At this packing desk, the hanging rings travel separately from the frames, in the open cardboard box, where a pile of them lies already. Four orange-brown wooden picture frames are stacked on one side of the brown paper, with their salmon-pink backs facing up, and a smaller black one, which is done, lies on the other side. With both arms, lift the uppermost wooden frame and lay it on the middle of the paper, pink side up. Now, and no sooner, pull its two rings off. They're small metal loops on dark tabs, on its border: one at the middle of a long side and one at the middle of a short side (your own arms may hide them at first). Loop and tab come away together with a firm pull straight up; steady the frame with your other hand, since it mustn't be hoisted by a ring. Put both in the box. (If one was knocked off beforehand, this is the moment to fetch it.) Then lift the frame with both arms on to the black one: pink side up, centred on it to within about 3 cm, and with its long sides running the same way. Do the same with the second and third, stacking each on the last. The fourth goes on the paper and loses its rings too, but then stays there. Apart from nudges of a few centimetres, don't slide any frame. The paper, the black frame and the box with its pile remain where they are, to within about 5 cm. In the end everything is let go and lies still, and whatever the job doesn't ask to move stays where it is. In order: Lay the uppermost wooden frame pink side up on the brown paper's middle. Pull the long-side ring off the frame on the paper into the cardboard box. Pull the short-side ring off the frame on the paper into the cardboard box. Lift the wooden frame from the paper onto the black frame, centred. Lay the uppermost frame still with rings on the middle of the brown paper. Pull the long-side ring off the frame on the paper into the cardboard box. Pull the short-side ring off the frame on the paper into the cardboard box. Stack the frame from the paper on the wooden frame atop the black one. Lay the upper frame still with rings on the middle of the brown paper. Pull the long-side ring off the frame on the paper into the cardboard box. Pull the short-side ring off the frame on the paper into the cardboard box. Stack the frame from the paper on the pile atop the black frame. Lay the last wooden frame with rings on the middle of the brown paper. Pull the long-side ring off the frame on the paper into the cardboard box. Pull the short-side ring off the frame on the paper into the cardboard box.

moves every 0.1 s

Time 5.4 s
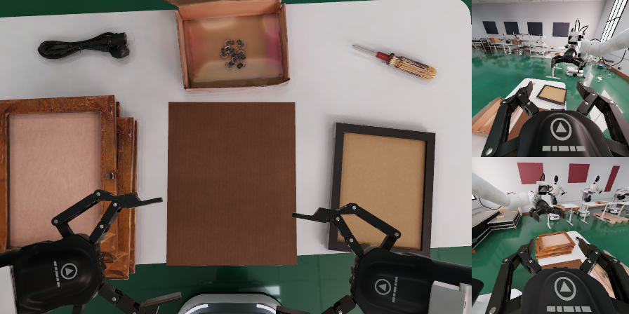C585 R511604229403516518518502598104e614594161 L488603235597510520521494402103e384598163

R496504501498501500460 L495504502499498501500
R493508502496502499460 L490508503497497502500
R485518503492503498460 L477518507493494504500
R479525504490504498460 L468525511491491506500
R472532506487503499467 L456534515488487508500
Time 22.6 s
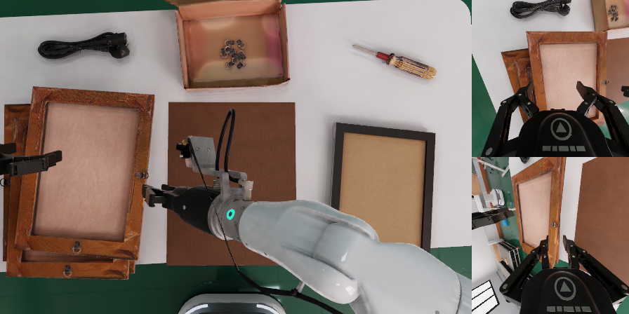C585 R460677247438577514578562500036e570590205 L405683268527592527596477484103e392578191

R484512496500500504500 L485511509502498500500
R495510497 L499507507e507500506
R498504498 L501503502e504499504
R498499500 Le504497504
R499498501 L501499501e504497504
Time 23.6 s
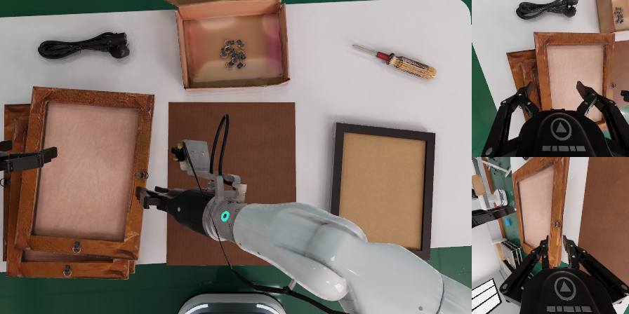C585 R457680247436576514577564499036e568594204 L403685270527592529596477484103e394578194

Le504498505
Le505498505
Le504497505
Le504497505
Le504497505
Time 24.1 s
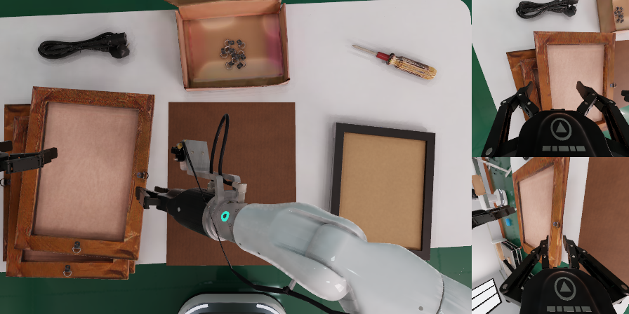C585 R457680247436576514577564499036e568594204 L403685270527592529596477484103e394578194

L500498502e504497505
L500498502e504497505
L501498502e504497505
L501499502e504497505
L501499502e504497505
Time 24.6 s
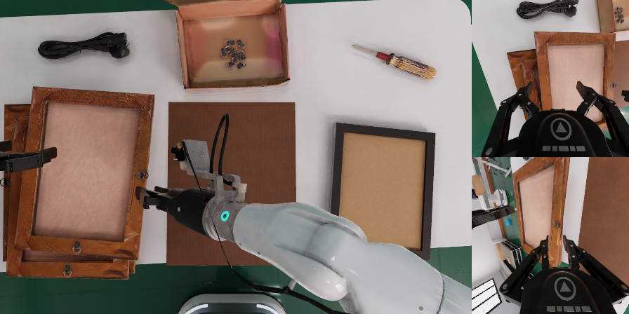C585 R457680247436576514577564499036e568594204 L403685270527592529596477485103e394578194

L501498502
L501498502
L501498502e504498504
L500499501e504498504
L501500500e504498504
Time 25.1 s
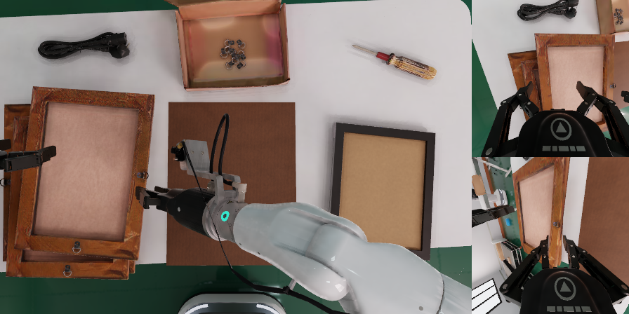C585 R457680247436576514577564499036e568594204 L403685271527592529596477485103e395578194

Le504498504
Le504497504
Le504497504
Le504497504
Le504497504
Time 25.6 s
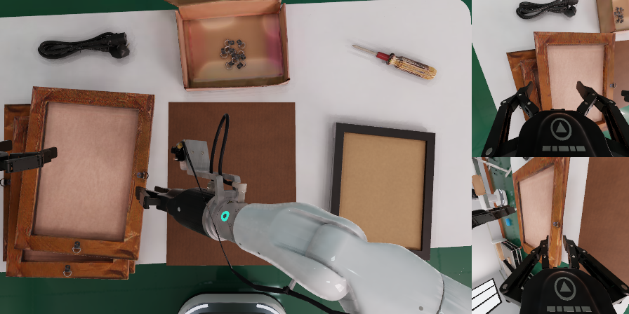C585 R457680247436576514577564499036e568594204 L403685270527592529596477484103e394578194

L500499502e504497504
R497501499500499500500 L496501500501500499500e500500500
R493502498 L493504499503499498500
R494507498 L496508500502499498500
R497511499 L497513497e501507498
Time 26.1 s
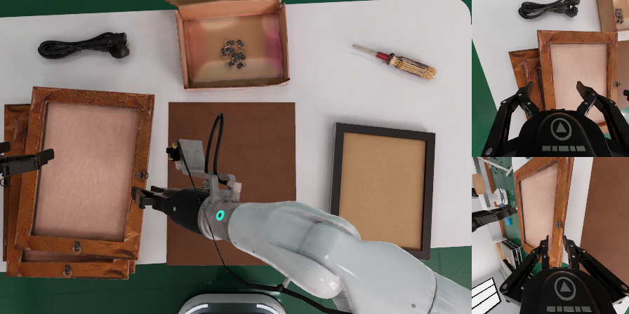C585 R455680247436576514576565500036e567594204 L401687270528591531596476484103e394579192

R498517498 L505513500e502508499
R496518497 L509512503e500511496
R491514497 L510512498e503507500
R488510497 L512508497498501499500e508502506
R486502498e490497504 L513504497e508499507
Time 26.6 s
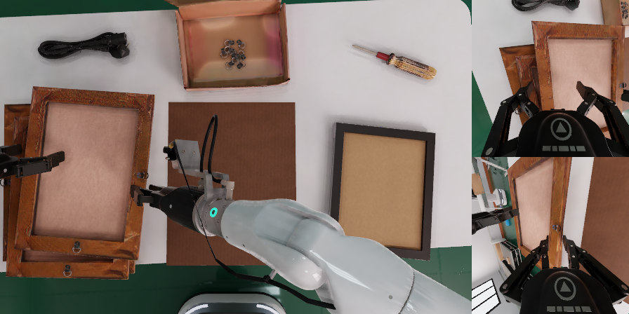C585 R452687247436576514577564500036e563597203 L404693269529591530596475484103e396582194

R487499498501499501500e492495504 L518499501499500497500
R488493502 L519496502501503497500e500503499
R487489503501500503500 L517498497499502497500
R483483504501500504500 L524496497499503496500
R479479505501501506500 L530494497499503494500
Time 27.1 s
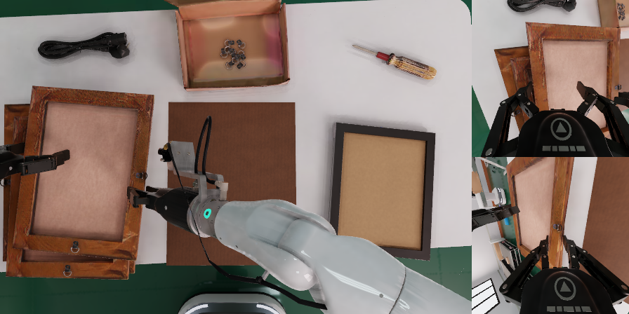C585 R451687247437576514577564500037e561595204 L407693270530591530595474484104e396582194

R476471506502501506500 L532487498499503494500
R474464507502500505500 L533480498499503495500
R474466507503499505508 L532483497499504495500
R473471506503499506500 L529492493499504495500
R500500500500500500500 L500500500500500500500
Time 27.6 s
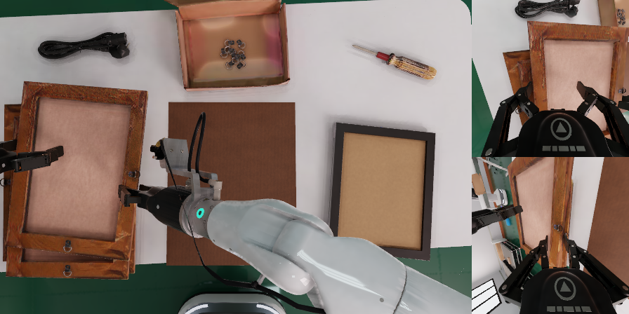C585 R449682247436576514577564500039e560593206 L405689271527591531596476485104e394582192

R500500500500500500500 L500500500
R498501500 L503501501
R499502499 L502501500
R501503498
R501503498
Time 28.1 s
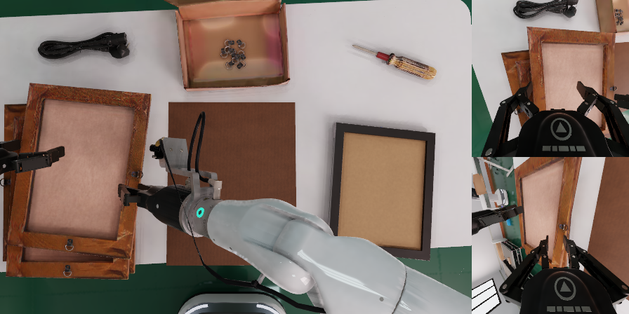C585 R448682248436575514576565500037e561593206 L405689271528591532596476485104e394582191

R501503499
R505501497500501500507 L496498501
R510499496 L490496501502501500500
R515499496501501501500 L487493502504501500500e494497496
R518499498 L484492502504501499500
R513507498 L487502499e499500499
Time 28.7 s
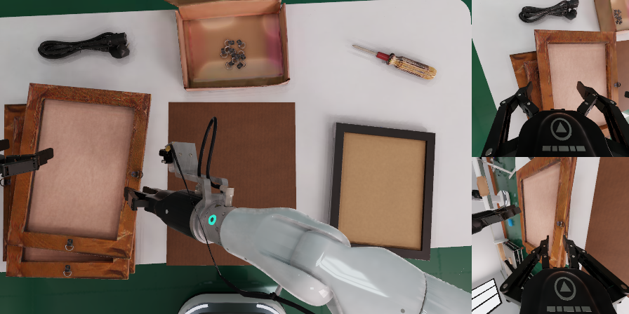C585 R452680247435574516575566500035e566594205 L399688270529589534595476481104e393581191

R506514500 L498508502501498500500e500506498
R500519499 L508511504e499511494
R496519496 L505516498
R491514496 L506512497499501499500
R488509497 L513507499498502497500
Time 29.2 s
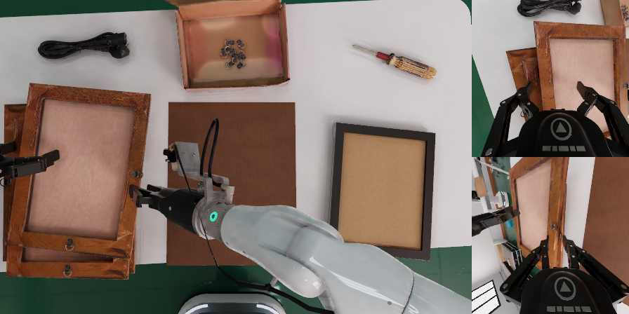C585 R452687248435574517575566500035e564597203 L401694270529589534595476481104e394584191

R486503498 L517500502499501497500
R487499498500500501500 L520495505e500503499
R489496499500500502500 L517496502500501498500
R489493501 L515498496500503498500
R486488502501500504500e498495503 L520497496499503496500
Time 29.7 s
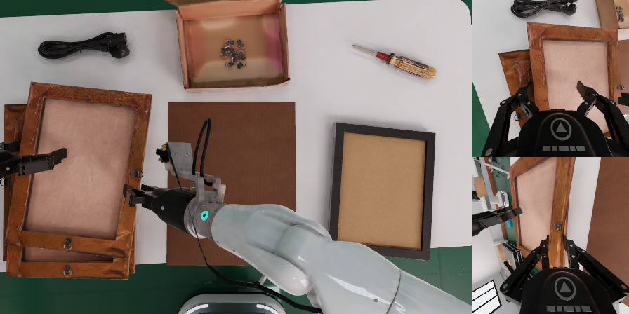C585 R449687247435574516575566499035e561597204 L404694271530589534595475481104e395584192

R482483503502500505500 L526495497499503495500
R482476504501500504514 L529486499499503494500
R480468506502500504500 L530479500499504494500
R479470506503500504494 L526482500499503495500
R479476504503499505485 L523490500499503496500
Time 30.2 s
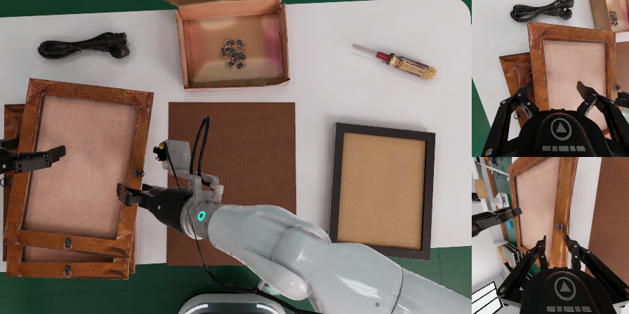C585 R448684248436575517576565498049e561594205 L406690272531589534595474481104e396582193

R481481503502499505486 L524495496499503495500e505498505
R481481503501499505492 L526495497499503495500
R481481505502500505494 L528494498499503495500
R480480505502500505495 L527494498499503495500
R480480504502499505495 L526494498499503495500
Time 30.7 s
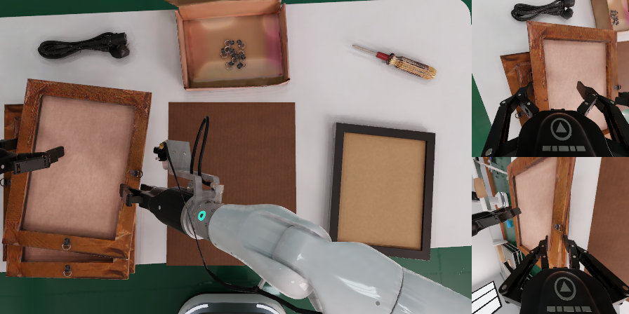C585 R449684248436575516576565499040e561593206 L405690272531589533595474481104e396581194

R480480503502499505505 L526494498499503495500
R480480504502500505500 L527494498500503495500
R480480504502500505500 L527494498500503495500e501503500
R479479503502499505500 L525496496499503495500
R478479503502499506500 L524497496499503495500
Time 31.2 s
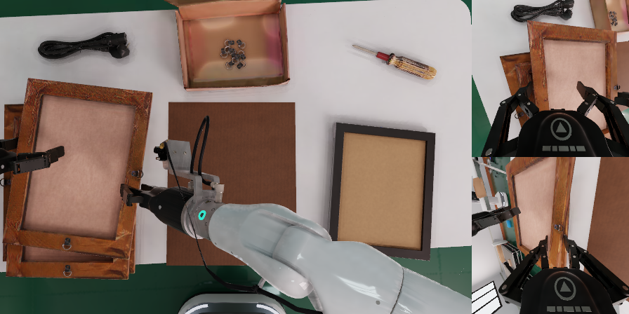C585 R449684248436575516576565499040e561593206 L405690272532589534595474481104e396581193

R479480504502499506500 L526495497499503496500
R480480505502500505500 L527494499499503495500
R479480504502501506500 L525495497499504495500e504499504
R479479504503500505500 L525495497499502495500
R480480504502500505500 L528492501500503495500e500503499
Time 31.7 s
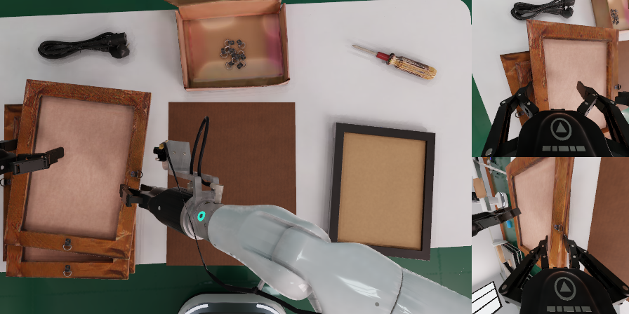C585 R449685248436575516576565498040e561593206 L405690271531589533595474481104e396581194

R480480504502499506500 L527494499500503495500
R479479504502499506500 L525496498499503495500
R487471506502500504508 L537487497498503495500
R495464507502501502500 L551477497498503495500e486509483
R511467509502500497514 L567483492498504497500e485514478
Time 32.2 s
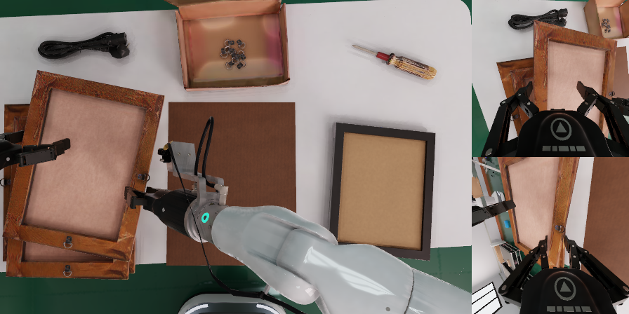C585 R452683247438577515578563497041e563591207 L410685275531588534595473482104e394582191

R520472512503499495500 L574499482496503498500
R526476514503499495500 L581503483497504498500
R527478513502499495494 L581500486497503497500
R526479512502499496500 L583498488497504496500
R526481511503498496500 L587496490498504495500
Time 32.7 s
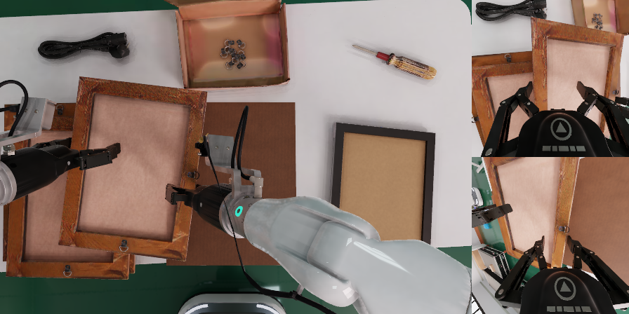C585 R478682248455588513589545497056e570579209 L436685272527591532596475488104e394587189

R525483510503498498509 L589495489498503494500
R524484508502498498510 L591494488498504494500
R524485507502498499514 L593493486498504494500
R524485507502498500506 L593491487498504495500
R524489506502499501508 L593492487499504494500
